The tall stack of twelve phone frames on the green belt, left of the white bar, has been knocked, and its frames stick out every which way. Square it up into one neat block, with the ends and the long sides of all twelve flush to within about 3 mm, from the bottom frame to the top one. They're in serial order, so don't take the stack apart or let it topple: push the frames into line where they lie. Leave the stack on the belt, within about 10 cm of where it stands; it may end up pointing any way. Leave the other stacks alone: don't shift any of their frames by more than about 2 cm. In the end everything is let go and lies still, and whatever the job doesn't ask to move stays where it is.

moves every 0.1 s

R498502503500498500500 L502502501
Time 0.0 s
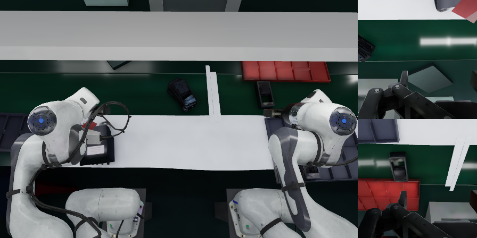C569 R602700337500589545400500501089e586653189 L421696341500587549400499503089e433654191

R496503507499497500500 L505504503499501500500
R489508517499492500500 L511509506499503500500
R482512527498488500500 L518514510498506500500
R476516536498483500500 L524518515498508500500
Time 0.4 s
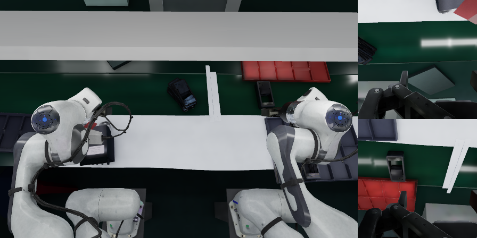C569 R599703340499590544400501494089e588650192 L423699342501588547400498505089e432653192

R472518542497481501500 L528520518497509500500
R473516543497481502500 L528520519497509500500
R473515544496481502500 L529521519497509500500
R473515545496480502500 L529521520497510499500
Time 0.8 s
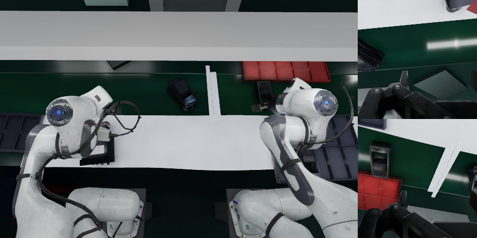C569 R592709350491591540403501476089e595640205 L430705346504590544401498513089e428648197

R474513542497481501500 L527519518497509499500
R474513543497481501500 L528520518497510499500
R473514543497480501500 L528520518497510499500
R475512539498482501500 L526517518497509499500
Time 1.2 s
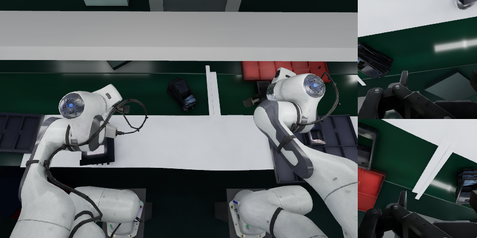C569 R584715360485593534409501457089e599632221 L437711350507591541402498521089e426642205

R475513541498481500500 L527517519497509500500
R474514542498480500500 L528517520497510500500
R476512537498482500500 L526514519497509500500
R475513539498482500500 L527515520497509500500
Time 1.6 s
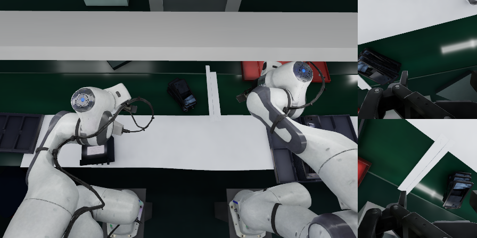C569 R577720369480594528419500441089e600628236 L444717354509592537404498529089e424637213

R474515540498480499500 L528516521496510500500
R477512535498483500500 L524514519497509499500
R476514537498482499500 L526516520497509499500
R475515538498480499500 L527517521497510500500
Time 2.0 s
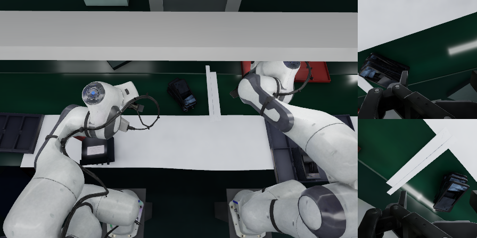C569 R570725378477595523431501427089e596626251 L451723358511594533407498537089e425632223

R479511531498483499500 L523514518497509500500
R477513533497481499500 L525515520497509500500
R475514534497479499500 L526517522497510500500
R479510528498483499500 L521513519497508499500
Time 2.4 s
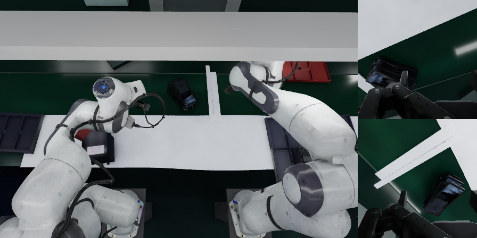C569 R565730385476596517445500417089e591627262 L456727361512595530410498544089e426629231

R477512531498481499500 L523516520497509499500
R475515533498479498500 L525518521497510500500
R479510526498483499500 L520513518498508500500
R478512529499482499500 L523515519497509500500
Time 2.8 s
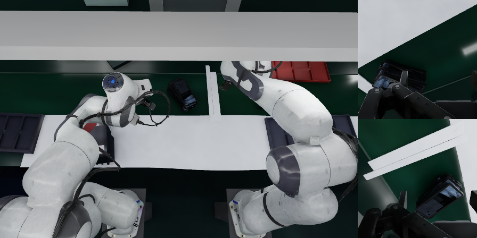C569 R558735393476597510463500407089e583630275 L463733365513596525415498552089e428627242

R475514530499479499500 L525517521497510500500
R471515532499475498500 L528519522497511500500
R469517534498474498500 L530522524496512501500
R468519535499473497500 L530523525496512502500
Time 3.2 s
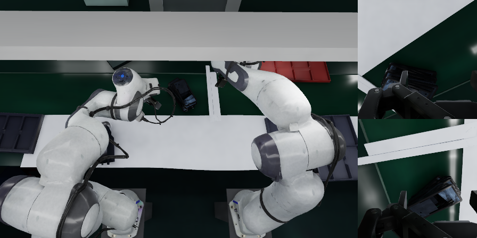C569 R552739398478597504483501401089e577634284 L469738368514597521420499560089e431626251

R469520535499473497500 L530523526496512502500
R471520533499473498500 L529523525497512502500
R473519531499473498500 L528523524497512502500
R475517529500473497500 L527522523497512502500
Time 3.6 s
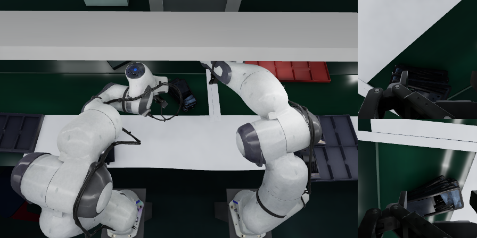C569 R542747407482598497514500401089e570643296 L478746374513598515429499570089e438627264

R478516527500474497500 L527520522497512502500
R485510521500480497500 L521514518497509501500
R489508518500482497500 L519512515497508501500
R491506515501483497500 L517510512497507501500
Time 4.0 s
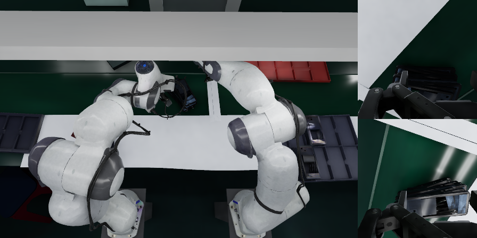C569 R536752412484599495532500405089e566649303 L483750378511599512435498576089e443629273

R492505513501484497500 L517508511497507500500
R494503511500487497500 L515506509498506500500
R495503509500488497500 L514505508498505500500
R496502508500489497500 L512505507498505500500
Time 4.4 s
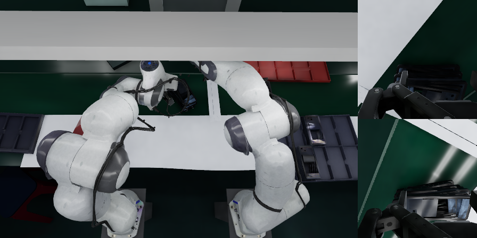C569 R533754414487599494545500411089e565653306 L486753381510599510439499579089e446630277

R496502508500490497500 L512505506498505500500
R497502507500490498500 L511505506498505500500
R497501507500491498500 L510504506498504500500
R498501507500492498500 L510504505498504500500
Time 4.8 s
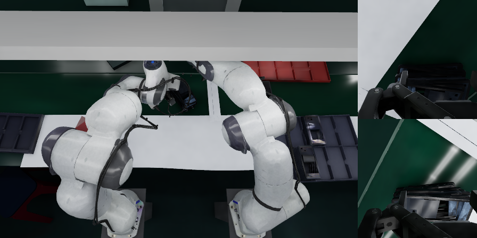C569 R531756416488599493552500415089e564656308 L488755382510599508442499582089e447631279

R500500505500494498500 L508502504498503500500
R501498504500496498500 L507500503
R502497503500497498500 L505499503
R503496502 L504499502
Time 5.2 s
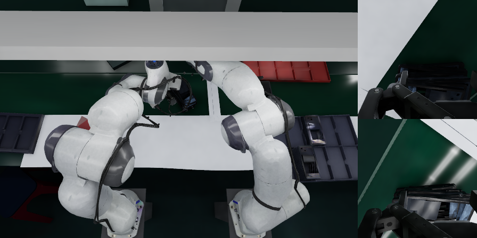C569 R530757416489599493554500416089e563657309 L489756383509599508443499582089e448632281

R503496502 L504499502
R503497501 L504499501
R502497501 L504499501
R501498501 L503499501
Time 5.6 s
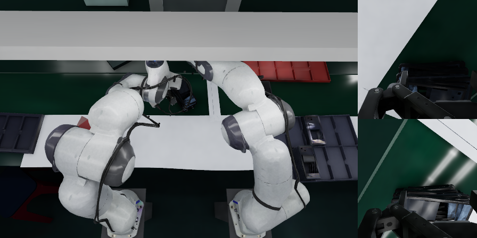C569 R531756417490599493555500417089e563657309 L490755383510599507444500583089e448632281

hold
hold
hold
hold
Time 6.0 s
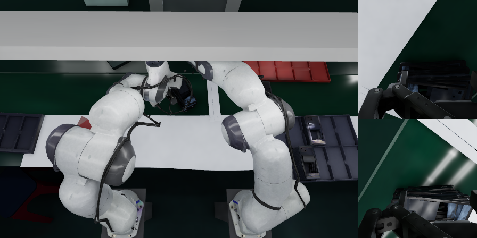C569 R531756417490599493556499417089e564657309 L490755383510599506444500583089e449632281

hold
hold
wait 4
R495507498 L503507503
R489515496 L505515506
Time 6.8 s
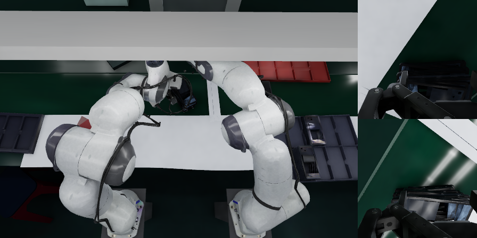C569 R530756417490599493556499417089e563657310 L490756383510599506444500583089e449633282

R486529495 L507529509
R485541495 L509540512
R489537496 L508537512
R491540496 L509541511
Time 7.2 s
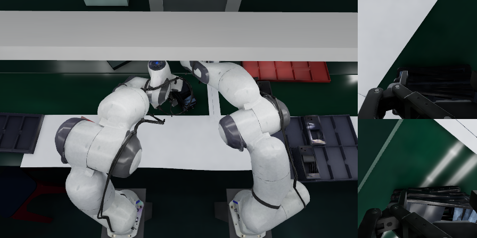C569 R527766415491599492557499418089e562661311 L491765384509599505444501583089e452636287

R492541496 L509542510
R493536496 L509537509
R494539495501502501500 L508540508502500498500
R494542495500502502500 L507542508503500497500
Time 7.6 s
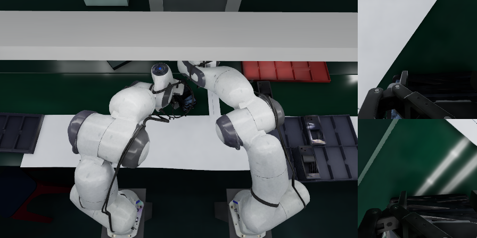C569 R525777414491599492558498418089e560665314 L493777386510599506444501583089e457640294

R495542496500503503500 L506543507503500497500
R495540496500503504500 L505541506503500497500
R496529498500503504500 L504529506502499497500
R496522498500503504500 L505523506502499497500
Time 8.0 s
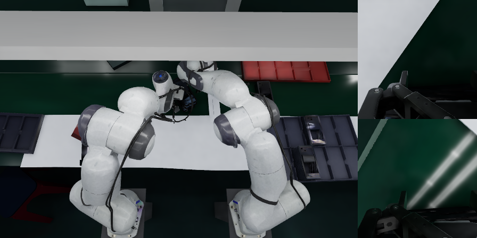C569 R525789413491599491557497418089e559670317 L494788386511599507444500583089e459646300

R494517499500502504500 L505517506
R493510500501502504500 L505511505
R493509500501502504500 L504509504
R494508501501502504500 L504508504
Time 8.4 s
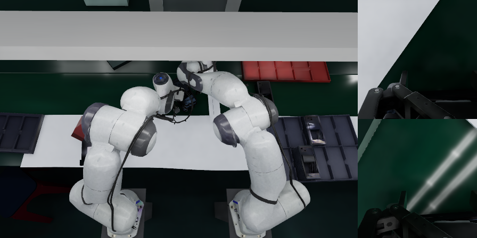C569 R524792413491599490557497418089e559672317 L494792387511599508444500583089e460648303

R495508501501502504500 L504508504
R495508501501502504500 L503508504
R495508501501502504500 L503508503
R494508501501502504500 L503507503
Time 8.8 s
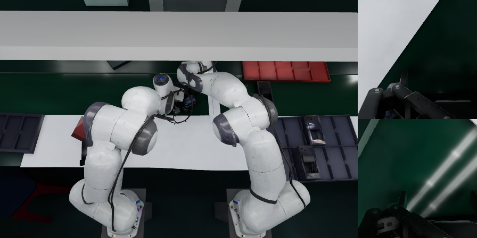C569 R524794413491599491557497418089e559672318 L494794387511599508444500583089e461649304

R494507501501502504500 L504507503
R494507501501502504500 L504506503
R495507501501502504500 L504506503
R495507501501502504500 L503506503
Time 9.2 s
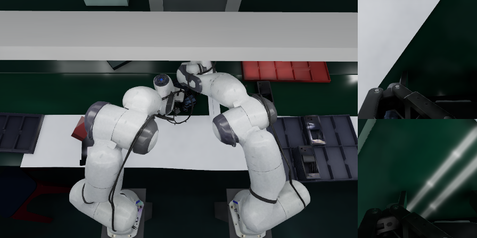C569 R524796412491599491558498418089e559673318 L494795387511599508444500583089e461650305

R495506501500502504500 L503506503
R495506501500502504500 L503507503
R495507501500503504500 L503508503
R495508501500502503500 L503508503
R495508501500502503500 L503508503
R495508501500502503500 L503508503
R495508500500502503500 L503508503
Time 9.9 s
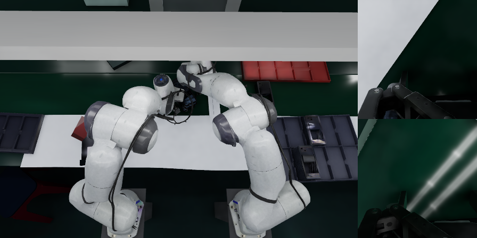C569 R524796413491599491557498418089e559673318 L495796388512599508444500583089e461650305

R500500500500500500500 L500500500500500500500
R500500500
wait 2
R500501500500501500500 L500501500
R499503499 L501503500
R498504499500501501500 L501504501
R498505499500502502500 L502505501
R497506499500502502500 L502507501501500499500
R497507499500503503500 L503508501
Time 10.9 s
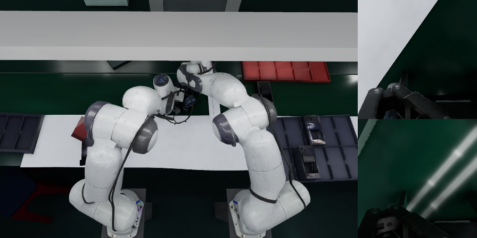C569 R524796413490599491557498418089e559674318 L495795388512599508444500583089e461650305

R497507499500502502500 L502508501
R497507499 L502508501
R498507499 L502508501
R498507499 L502508501
R498507499 L502508501
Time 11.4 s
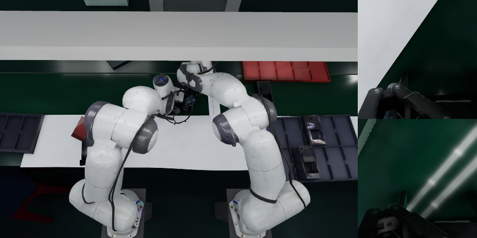C569 R523796413489599491556499417089e559674318 L495796388512599508444500583089e461650305

R498507499 L502508501
R499507499 L502508501
R500507499 L502508501
R500507499 L502508501
R499507496 L504508502
R499507494 L505508503
R498506491500502501500 L506507504501501499500
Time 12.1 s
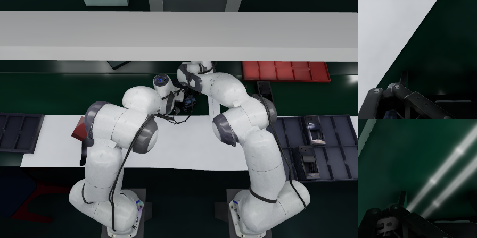C569 R523796413488599491556499417089e559674318 L495795388512599508444500583089e461651305

R497506489500503501500 L507506506501502498500
R497505486500505501500 L507508507501505498500
R497504483500507501500 L507506508500506498500
R498503480500510501500 L504504508500509498500
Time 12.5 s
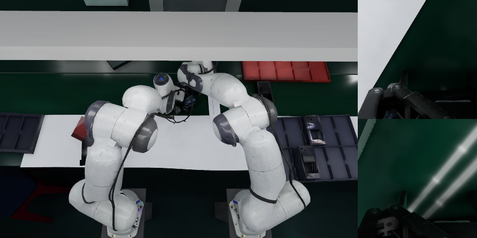C569 R523796413486599493553501415089e559673318 L496795390514599508449500586089e460651306

R498502477499513500500 L503506509499511499500
R498503474498517500500 L501508509499513499500
R498504472498519500500 L500509510499515500500
R499504471498520499500 L499511510499517500500
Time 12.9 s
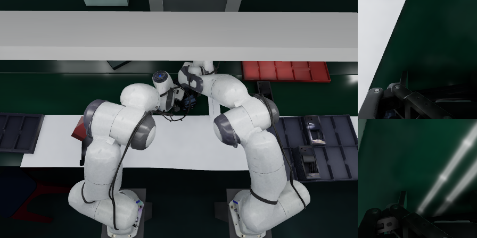C569 R522796412484599496541503409089e559670317 L497795392516598507458500591089e459653308

R500503470498520499500 L498511509498520501500e489512516
R501501470497520498500e494479484 L497512511498522501500
R502502468497526498500e493477483 L495513512499520501500
R502501465497528498500 L495514510499519501500e489515518
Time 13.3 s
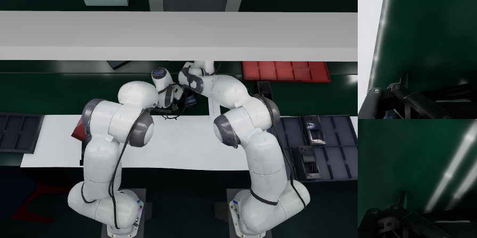C569 R523796412483598498532503405089e559669316 L497795394517598505471500596089e457654310

R502499463497529498500e492473479 L496512509499524502500e488515517
R503498461497532498500e491470476 L496514512498527502500
R501498459497527498500 L494515513499522502500
R500499463497523498500 L496517511499520502500
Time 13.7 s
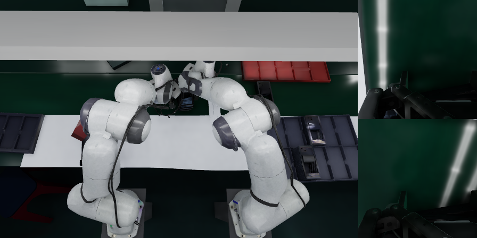C569 R523796409483599501512503401089e558666313 L496795397517599501490500599089e455656313

R502496465497526498500e493476479 L498514509499524502500e492517517
R502496463497529498500 L498516512499526502500e491520519
R499495462497527498500e491475477 L496517513499522502500
R499495460497531498500e489474475 L497519511499520502500
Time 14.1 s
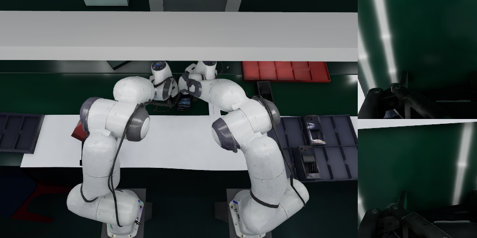C569 R525796407484599504491502400089e557664311 L496795399517599498509500600089e453658315

R496497460498526498500 L499520509499523502500e493522519
R496498466498522499500 L499520512499525503500e492524520
R497500468498527499500e491483481 L497520513500528503500e490525521
R496499466498529499500 L498521516499530503500
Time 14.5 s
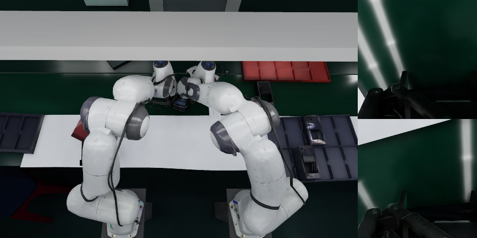C569 R525796404486599506473502404089e555661309 L497795401515599496525500597089e453659316

R493498466498524499500 L497518516499523501500
R493495469498524500500e490483480 L498519514499528502500e492526520
R492493469498526499500 L499520516499529502500e492529522
R489495471498523499500 L499522517500534503500e492532523
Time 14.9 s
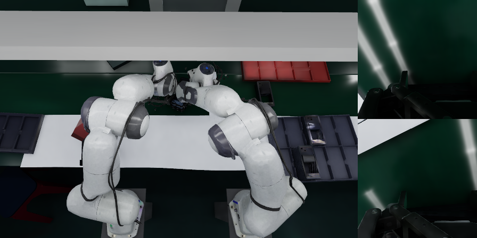C569 R524796401487599508458502409089e552660306 L498795402516599494535500594089e453660317

R489497473498525500500e488488481 L501523519500535503500
R487498473498527500500 L500521517500532503500e493532522
R485496474499523500500 L502519518500533503500e492532522
R486498479498519500500 L503521515501529503500e492530521
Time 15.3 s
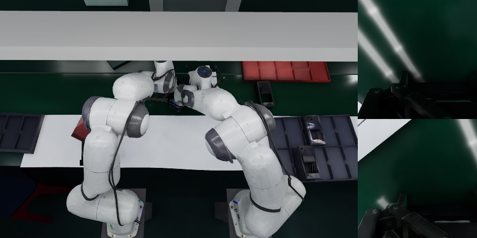C569 R523796399489599510443502418089e550659303 L498795404513599491554500584089e452662318

R486495481498519501500e491491486 L506521514501528503500
R500500500500500500500 L500500500500500500500
R500500500500500500500 L500500500500500500500
R506500502
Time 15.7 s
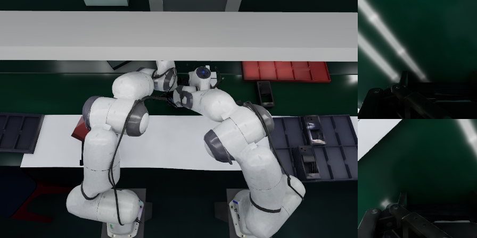C569 R523796398490599510438502422089e549659303 L498795405512599491558500581089e452664320

R507499501 L500499499
R506499500 L500498499
R505499500 L500497499
R503499499 L500496499
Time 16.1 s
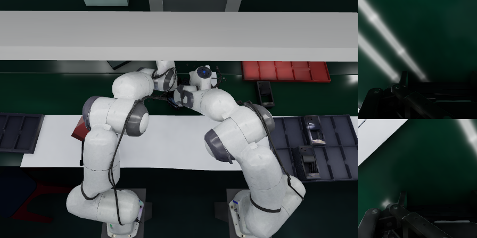C569 R524796398490599510437502422089e549659303 L498795405513599491558500581089e452664320

R503499499 L499495499
R503499499 L499494498
R503499499 L499493498
R503499499 L499492498
R503499499 L498492498
R503499499 L498491497
R502499499 L498490497
R501499498 L498490497
R501499498 L498490497
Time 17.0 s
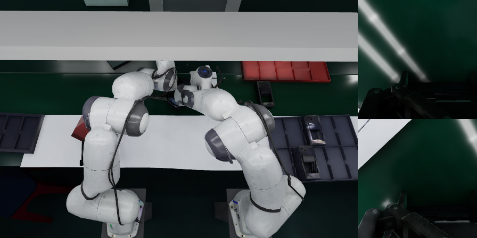C569 R524796399490599510437501422089e550659303 L498795405513599491558500581089e452664320

R500499497 L498490498
R499500496500501500500 L498491498500502500500
R498500495 L499492498
R497501494499502500500 L499494498500503500500
R496501493 L499496498500503501500
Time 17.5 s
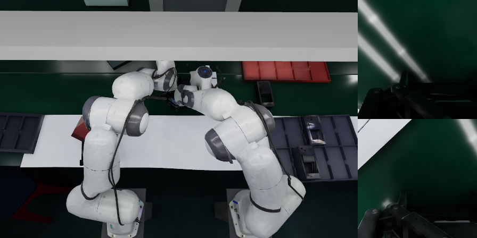C569 R524796399490599510437501422089e550659303 L498795405513599491560500580089e452664320

R495501492499503500500 L499498499500503501500
R494501491499504500500 L500500499499503501500
R493501490499504500500 L500503499499504501500
R492502489499504500500 L500505500499504501500
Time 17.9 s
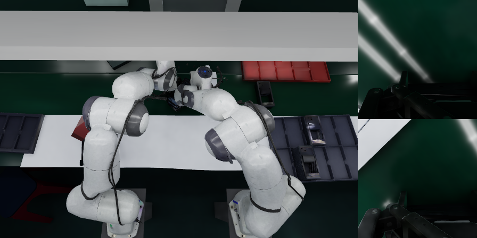C569 R524796399490599510436501423089e550659303 L498795405512599491562500578089e452664320

R491503488499504500500 L501506501500504501500
R490502487499504500500 L501508501500504501500
R489502486499504500500 L501510501500504502500
R488502485499504500500 L502512501500504502500
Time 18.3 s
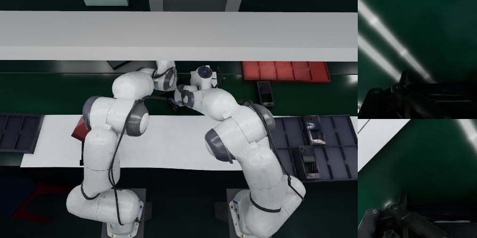C569 R524796398490599510434501425089e550659303 L498795405512599490564500577089e452664320

R487502484499504500500 L502513501500505502500
R486502484499504500500 L502513502500505502500
R486500483499504500500 L501513503500505502500
R486500483499504500500 L501514503500505502500
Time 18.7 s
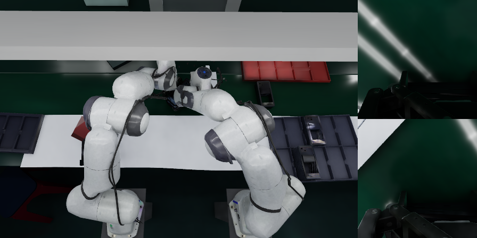C569 R523796398490599510433501426089e549659303 L498795405512599489566500575089e452665320

R486500483499504500500 L501514503500505502500
R485499484499505500500 L503513502501506502500
R484498486499507500500 L504511501501507502500
R484496488499507500500 L505511500501507502500
